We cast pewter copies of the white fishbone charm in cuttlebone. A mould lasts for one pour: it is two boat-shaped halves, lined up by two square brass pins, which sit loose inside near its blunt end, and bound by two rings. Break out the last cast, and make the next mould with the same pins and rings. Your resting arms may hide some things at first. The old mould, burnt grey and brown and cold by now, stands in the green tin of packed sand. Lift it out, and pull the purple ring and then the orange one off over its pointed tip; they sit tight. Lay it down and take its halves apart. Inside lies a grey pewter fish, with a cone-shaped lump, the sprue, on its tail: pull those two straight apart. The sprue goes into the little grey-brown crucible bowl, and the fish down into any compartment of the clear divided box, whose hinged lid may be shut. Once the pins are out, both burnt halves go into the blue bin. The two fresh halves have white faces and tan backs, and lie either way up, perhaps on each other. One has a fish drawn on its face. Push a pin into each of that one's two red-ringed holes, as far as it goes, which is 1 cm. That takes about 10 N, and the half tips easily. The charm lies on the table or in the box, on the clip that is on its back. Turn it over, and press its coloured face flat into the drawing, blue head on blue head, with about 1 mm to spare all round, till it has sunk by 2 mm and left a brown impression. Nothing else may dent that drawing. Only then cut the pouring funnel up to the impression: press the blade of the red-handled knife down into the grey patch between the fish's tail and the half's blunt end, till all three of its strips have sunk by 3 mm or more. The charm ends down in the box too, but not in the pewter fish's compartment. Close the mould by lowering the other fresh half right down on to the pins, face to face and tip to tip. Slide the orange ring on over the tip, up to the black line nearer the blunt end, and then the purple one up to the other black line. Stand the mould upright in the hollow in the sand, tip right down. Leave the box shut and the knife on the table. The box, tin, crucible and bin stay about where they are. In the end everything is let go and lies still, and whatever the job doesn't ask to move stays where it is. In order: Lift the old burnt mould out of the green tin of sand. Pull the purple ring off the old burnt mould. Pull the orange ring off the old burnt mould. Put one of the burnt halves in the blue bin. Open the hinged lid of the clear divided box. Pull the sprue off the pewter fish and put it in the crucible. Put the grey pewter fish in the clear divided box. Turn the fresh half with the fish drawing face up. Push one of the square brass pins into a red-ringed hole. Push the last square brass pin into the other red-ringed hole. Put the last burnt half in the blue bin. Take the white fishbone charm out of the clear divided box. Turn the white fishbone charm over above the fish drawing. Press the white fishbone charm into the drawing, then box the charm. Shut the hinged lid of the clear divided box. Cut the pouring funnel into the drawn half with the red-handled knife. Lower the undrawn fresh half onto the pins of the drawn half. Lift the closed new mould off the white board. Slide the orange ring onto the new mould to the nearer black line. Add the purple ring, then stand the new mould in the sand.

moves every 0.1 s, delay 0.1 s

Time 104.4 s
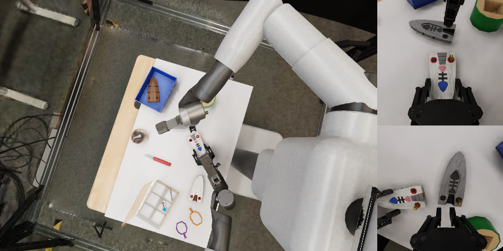C586 R502714268495600496467502594017e551616327 L514723238464563569589499546048e515641126

R494505510502503498500
R495504508501502498500
R496503507501502498500e494494497
R496503507e494493497
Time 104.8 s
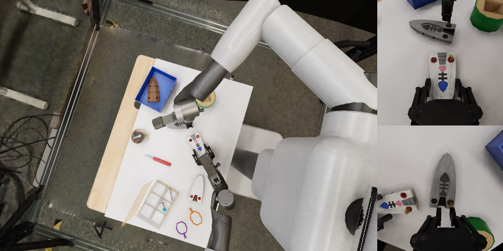C586 R500715271498600498470501595017e550616326 L514723238464563569589499546048e515641126

R496502507502502499500
R496503507502502499500
R496502504
R498501503
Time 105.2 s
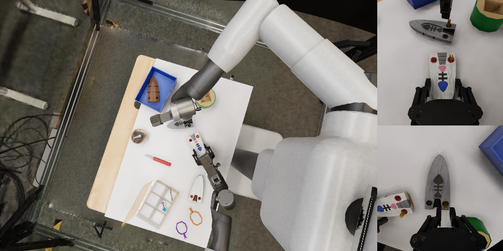C586 R499716274500600500473500596017e548614325 L514723238464563569589499546048e515641126

hold
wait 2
R503506501500503499500
R506511501501505498500
R508513501501505497500
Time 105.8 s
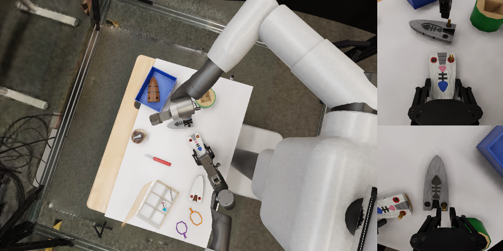C586 R499718274501600500476500597017e548615325 L514723238464563569589499546048e515641126

R506509499500503498500
R502507500
R501508500
R501509500
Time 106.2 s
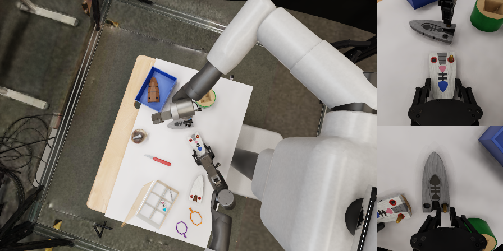C586 R500721274502600500478500598017e548616324 L514723238464563569589499546048e515641126

R501509499
R501508499
R501505500500501500483
R501502500500501500483
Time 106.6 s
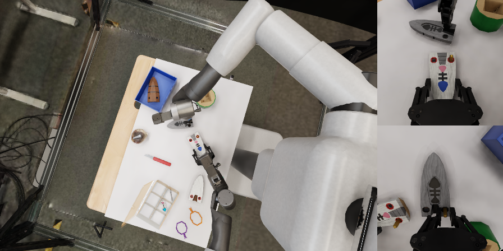C586 R500723274502600500479500598008e547618324 L514723238464563569589499546048e515641126

R501501499500500500492
R501501499500500500494
R501501499500500500494
R501501500500500500494
hold
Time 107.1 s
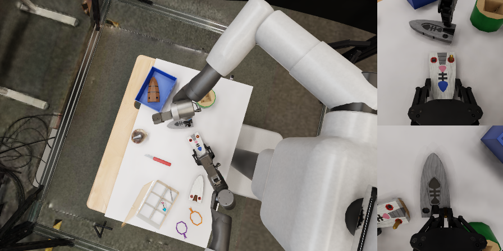C586 R500724274502600500479500598006e547618324 L514723238464563569589499546048e515641126

hold
hold
hold
R501492500
R501484499
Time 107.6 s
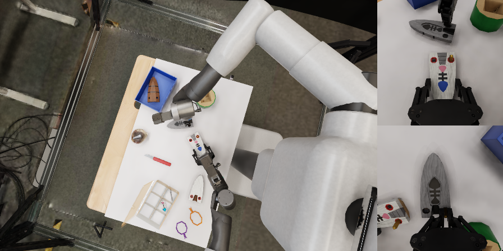C586 R501723274503600500479500598006e547617324 L514723238464563569589499546048e515641126

R499475490500497500494
R499470481500494501494
R500479469499491501494
R502491464499489501494
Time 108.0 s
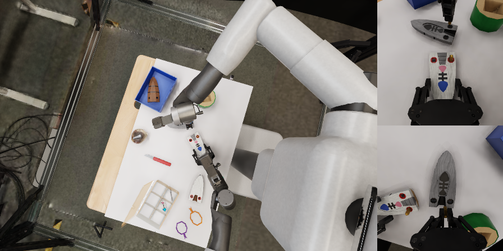C586 R502714267502600501472500596006e545614323 L514723238464563569589499546048e515641126

R503498467500490501494
R503499470500490501494
R502499473500491501494
R503499476500493500494
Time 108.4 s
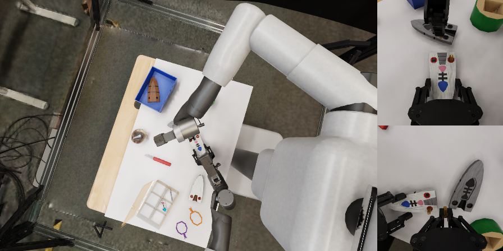C586 R503714255501600500459500591006e540615317 L514723238464563569589499546048e515641126

R502499481500494500494
R501500487500496500494
R499504493
R499507496
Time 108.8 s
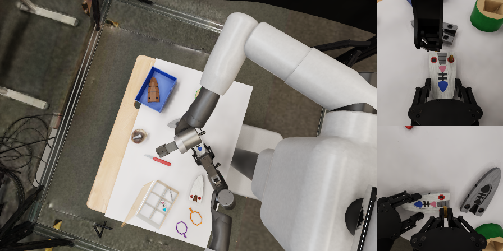C586 R504715249502600501454500589006e537616313 L514723238464563569589499546048e515641126

R499508498500499500494
R499507498
R499506498
R499506497500499500495
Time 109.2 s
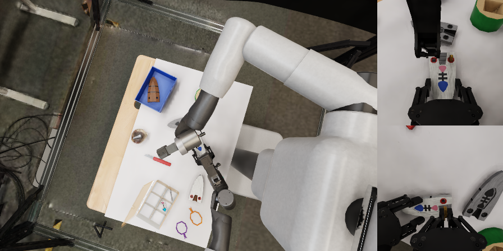C586 R505718248502600501453500588006e537618312 L514723238464563569589499546048e515641126

R499507497
R499504499
hold
R497499501
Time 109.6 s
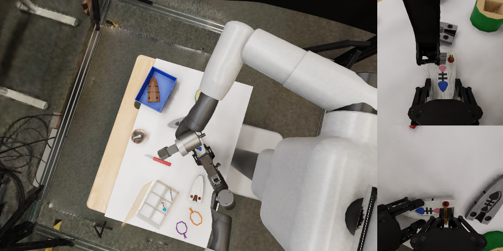C586 R505720247502600500453501588006e536619311 L514723238464563569589499546048e515641126

R497499501
R498499500
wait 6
R500503501
R500506501
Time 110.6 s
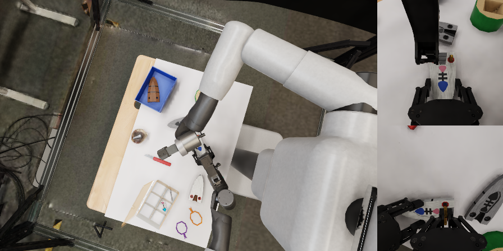C586 R504720247502600501453500588006e536619311 L514723238464563569589499546048e515641126

R501507500
R502507500
R501507500
R501507500
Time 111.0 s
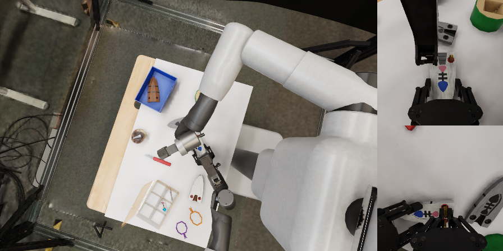C586 R504722247501600500453500588006e536620311 L514723238464563569589499546048e515641126

R502507500
R502508501
R502509501
R502508501
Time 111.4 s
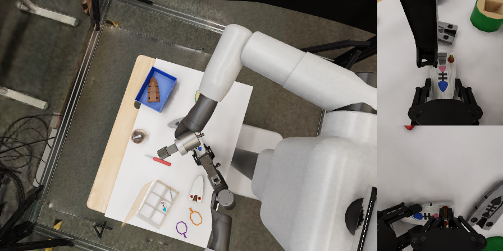C586 R504723247501600500452500588006e536621310 L514723238464563569589500546048e515641126

R501506501
R501505501
R502505501
R502505501
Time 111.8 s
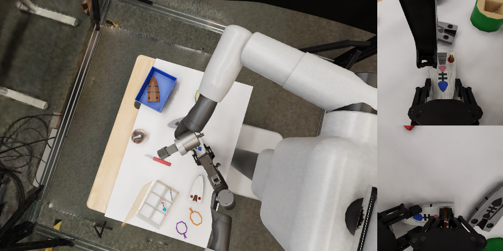C586 R504724247501600500452501588006e536622310 L514723238464563569589500546048e515641126

R502505501
R502505501
R502505501
R502505501
R502505501 L500500500500500500521
R502505501 L500500500500500500521
R502505501 L500500500500500500518
R504504502 L500501500500500500505
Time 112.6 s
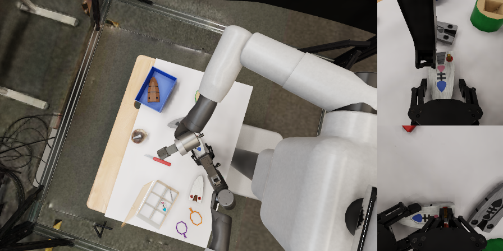C586 R503724247501600500452500588006e536622310 L514723238464563569589500546067e515641126

R504504502
R504504502
R504504502
R504504502 L502488496
R504504502 L504476492
R502502501 L503471489
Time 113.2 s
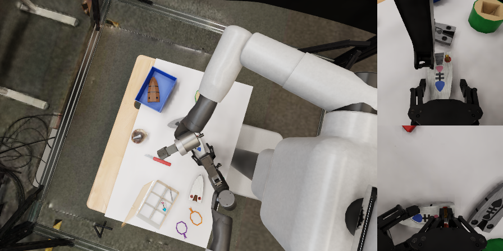C586 R503724247501600500452500588006e536622310 L516719237465562570589499546068e515640124

R501499501 L503471488
R501499501500500499514 L501483492
R501500501500499500511 L499495495
R500500501500500500509 L498501496
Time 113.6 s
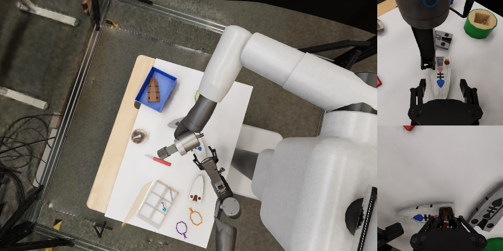C586 R503724247501600500452500588016e536622310 L517711235465562570589499546068e516636120

L499501497
L499501497
L499501497
R501488501 L499501498
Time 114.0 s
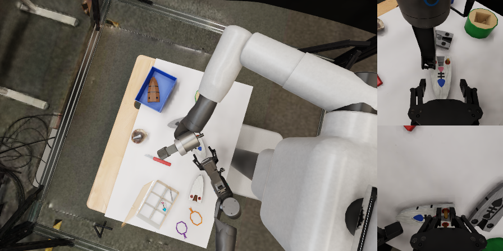C586 R504724247502600500452501588016e536621310 L516711235464562570589499546068e516635120

R501476501
R496476511499504502540
R492483522499508504540
R492493530499511504540
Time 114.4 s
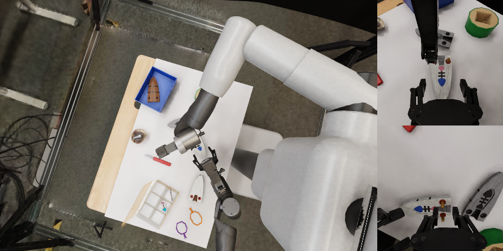C586 R503716252500600500458500591048e539617315 L516711235464563569589499546068e516635120

R493498527499510504524
R494500524499509503513
R498500512499505502500
R498500509499504502500
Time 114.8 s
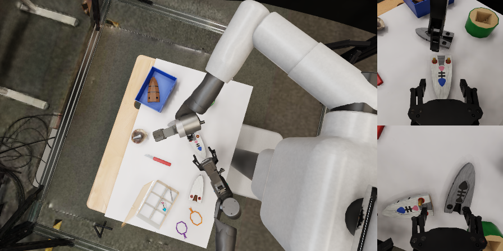C586 R500715261495600499469499595072e545616322 L516711234464563569589499546068e516635120

R498501509499504501500
R497501512499505501500e511507508
R497501509499504501500e511508507
R499501508499503501500
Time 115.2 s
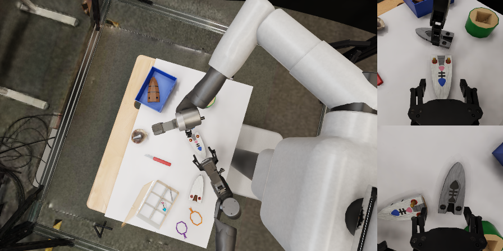C586 R499715265493600498474500597072e548616324 L516711234464563569589499546068e516635120

R499501507500503501500
R499500506500503501500
R499500505499503501500
R500501505
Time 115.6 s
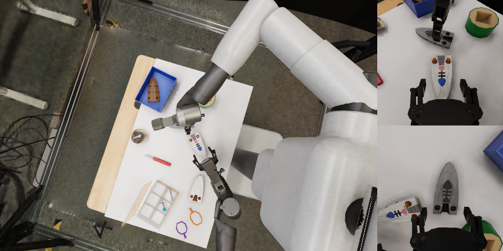C586 R498715268491600498478500598072e550617326 L516711234464563569589499546068e516635120

R500501502
hold
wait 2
R502509498500502500500
R502516498500504500500
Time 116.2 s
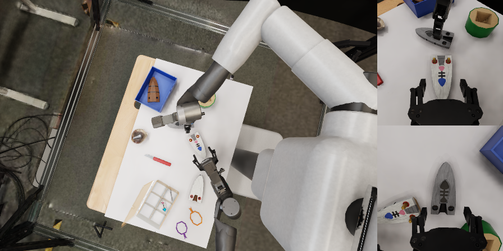C586 R498716269491600498480500598072e551618326 L516711234464563569589499546068e516635120

R503519499500504499500
R502516500
R502511500500502500500
R501509500
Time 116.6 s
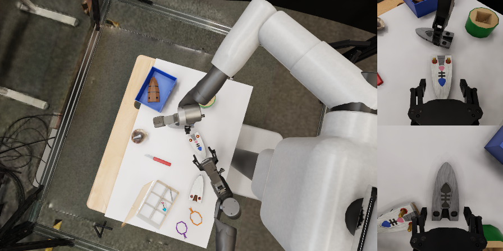C586 R498722268491600498484500599072e550621325 L516711234464563569589499546068e516635120

R501508500
R501509500e502510498
R500509500e502511498
R500508500
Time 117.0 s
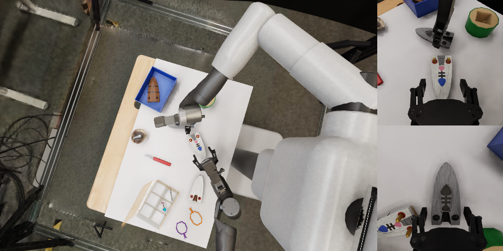C586 R499725268491600498484500599072e551623325 L516711234464563569589499546068e516635120

R500505500
R500503499500500500460
R500501499500500500460
R500501500500500500460
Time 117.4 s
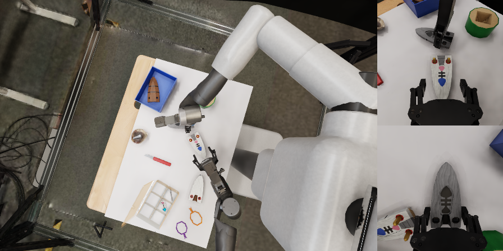C586 R499727268491600498484500599058e551625324 L516711234464563569589499546068e516635120

R500501500500500500460
R500501500500500500460
R500500500500500500460
hold
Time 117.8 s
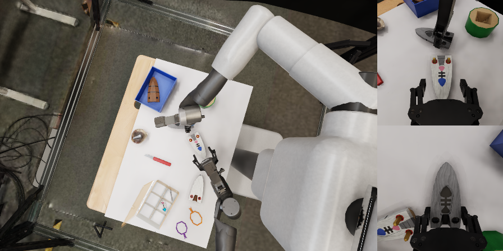C586 R499727268491600498484500599058e551624324 L516711234464563569589499546068e516634119

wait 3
R500491500 L490499488497501499460
R500482500 L481498477493503499460
R498475500 L473496472492503499470
R498483500 L483495484496502500489
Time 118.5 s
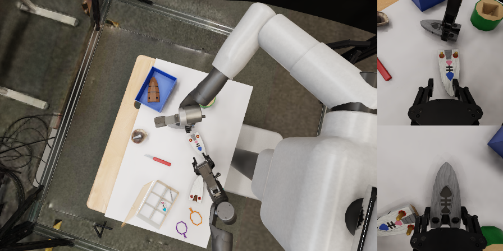C586 R499722268492600498485500599058e552622326 L511712227468569565590501543030e516629115

R493485507500497502490 L482495484496502500500
R489482514499495503490 L482496479493503498500
R483478518499494504490e511492510 L473495472492502499500
R489485511500496503490e507496506 L482495484496502500500
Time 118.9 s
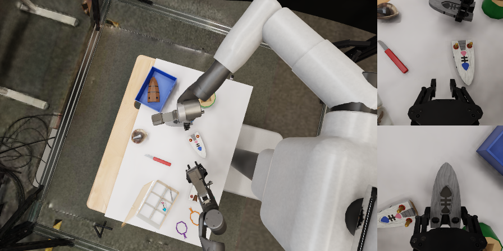C586 R496715273489599497478500598058e554619328 L503711218472575560592503540028e518621110

R487488513499495503490 L483497483495502500500
R484488519498492504490 L481498477493503498500
R477484527499492505490 L473496471492502499500e511487487
R486489517500496503490 L481496482495501500500e508494492
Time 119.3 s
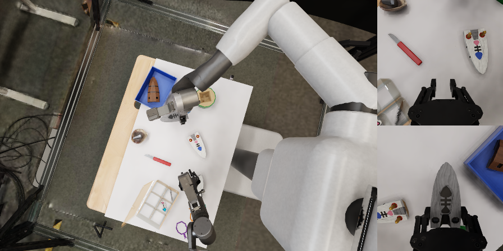C586 R490711279484599494468501595058e557617331 L496710209476581553593505536028e520615106

R485491518500496502490 L484498482495501499500
R482491522500493502490e497484502 L484501476493503497500
R477489530502493503490e495479501 L475500469492502498500
R485492520502496502490 L483499481495501499500
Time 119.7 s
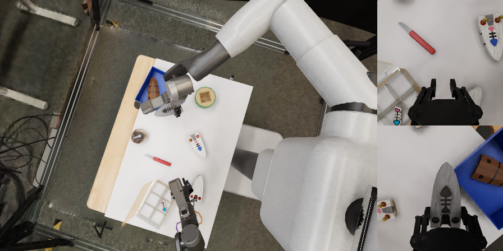C586 R483708287482598492460500592058e557613332 L490710200480587546594504532028e522612103

R486496519502496500490 L485501480494501499500
R483497522503494499490 L485503475492502497500
R478495530505494499490 L479504468491501496500
R486496519503496499490e487482493 L486502480495501498500
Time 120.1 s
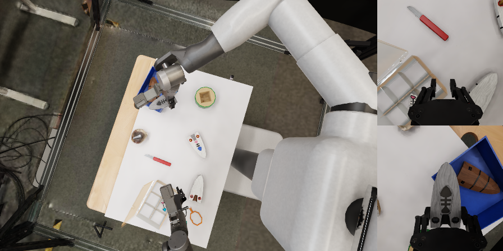C586 R477707295483598494452497588058e553608330 L484712190485592537595504530028e523609103

R486498520503497499490e485482491 L487503479495501498500
R483499525504495498490 L488506473493502496500
R477498531506494498490 L482506466490501496500
R485497520504497499490 L488504480494501498500e498503501
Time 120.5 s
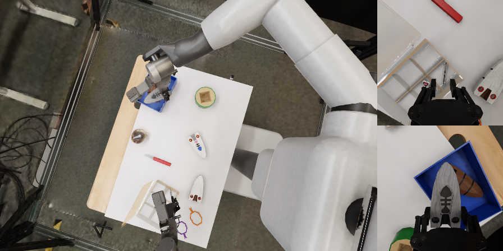C586 R471707304486599498446495584058e547603326 L478714178489596528596502529028e522608103

R490505513503498500490 L489503485495502498500e497504503
R493513509 L491505483494502496500
R495515508501499499490 L488505481494501497500
R497513508501499499490 L490503487495502498500
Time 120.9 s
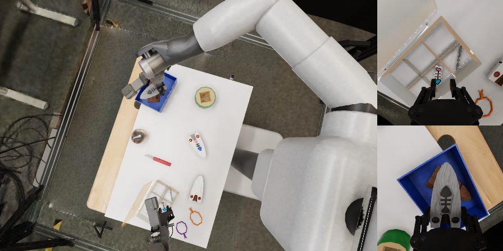C586 R467710308487599500444493583058e543604323 L473715170493598520596501528028e521608103

R497509506 L493503490496502498500
R499509503 L497502499
R499510501e495502494 L500501503
R500509500e495502495 L502501506
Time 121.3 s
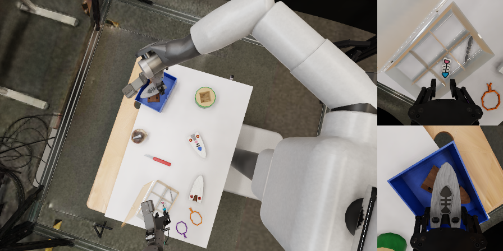C586 R467714309487599500444493582058e542606321 L471716166495598516596501528028e520608104

R500507502 L501500506
R499506501 L501500505
R500508500 L501500505
R500508500 L501501504
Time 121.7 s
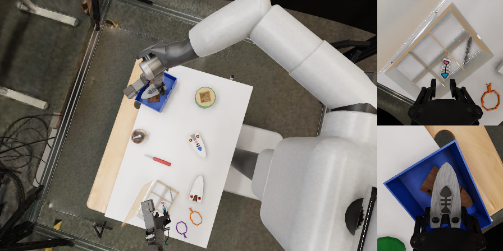C586 R466717309487599500444493582058e540607319 L471716166495599516596500527028e520608104

R500505501 L501500503
R500501501501500500514
R500500501501500500510
R500500500500499500508
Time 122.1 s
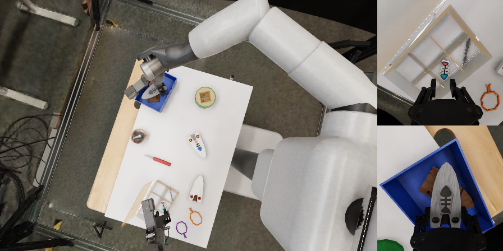C586 R466718309487599501444492582067e540608319 L472716167495598517596500527028e520608105

hold
hold
hold
hold
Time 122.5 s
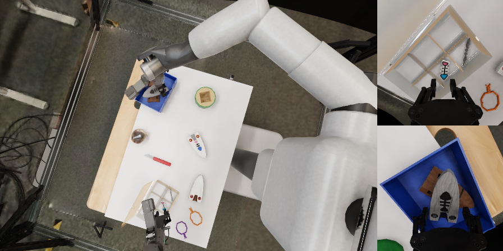C586 R467718309487599500443492582067e540607319 L472716167495598517596500526028e519608105

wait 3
R500489500 L500503501499499500500
R500481500 L500505502499498499500
R499479500 L501505503499498499500
R500484499 L499504501
R501487499 L500503501500498500500
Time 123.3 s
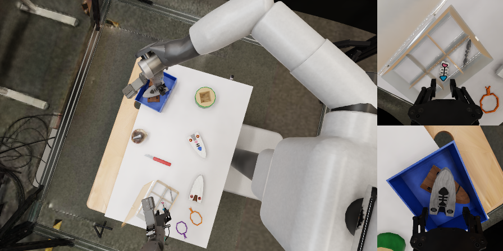C586 R466712309487599501443492582067e541604320 L472717168495599515596500528028e518609106

R501489500 L500503501
R500492500 L500502501
R500496499 L500504502499498500500
L500506502498497500500
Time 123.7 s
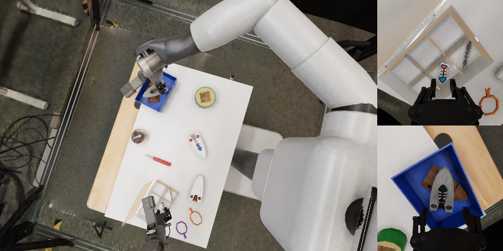C586 R466709309487599501443492582067e542602321 L472718168495599515595500530028e518610106

L501507503498497499500
L500506503499497499500
L499503502
hold
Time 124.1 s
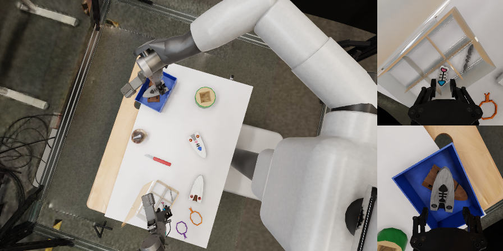C586 R467708309487599500443492582067e542602321 L472721169495599513594500534028e516611108

hold
hold
L500503500
L500506500
L500507501
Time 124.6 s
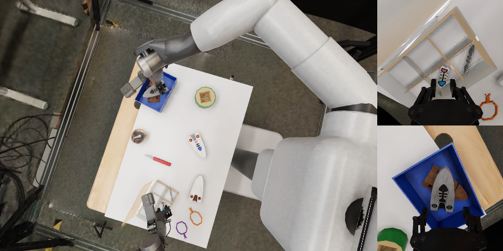C586 R467708309487599500443492582067e542602321 L472721169495599513594500534028e516611108

L500507501
L500507501
L500507501
L500507501
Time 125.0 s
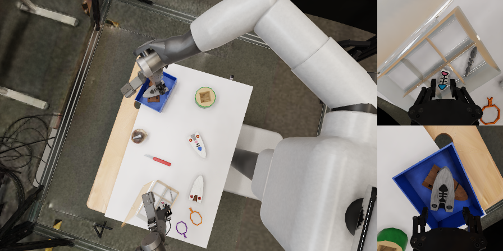C586 R467708309487599500443492582067e542602321 L472724170495599513594500534028e515613109

L500507501
L501508500
L501508500
L500500500
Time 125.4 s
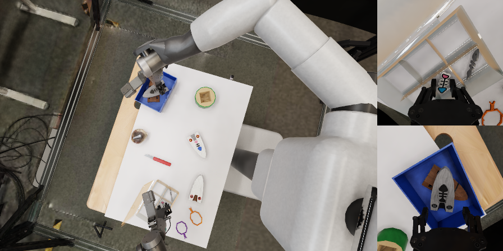C586 R467708309487599500443492582067e542602321 L471726170495599513594500534026e515614110

L500500500
hold
hold
hold
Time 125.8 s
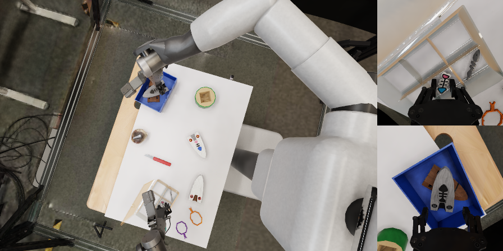C586 R467708309487599500443492582067e542602321 L471726170495599513594500534026e514614110

hold
L500500500500500500494
L500500500500500500494
L500500500500500500495
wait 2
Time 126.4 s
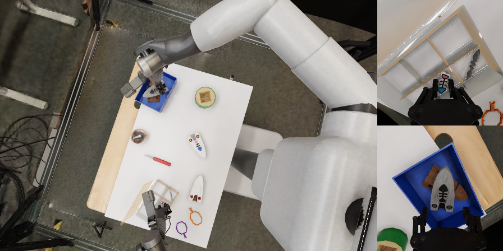C586 R467708309487599500443492582067e542602321 L471726170495599513594500534021e514614110

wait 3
L500502500
L500503500
L500503500500500500480
L500502500500500500480
L501501500500500500482
